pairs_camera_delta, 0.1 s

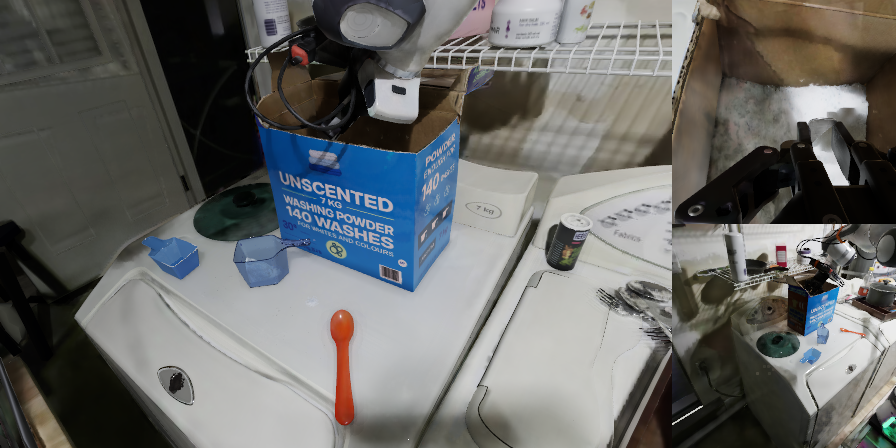R -13 -149 633, -42 35 84, 54 -65 54, 17. Camera 439, -9 -82 -57

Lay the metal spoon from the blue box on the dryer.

position x=+0 y=-20 z=-15 rotation rx=-0.5 ry=-0.3 rz=+0.0 grip=-17
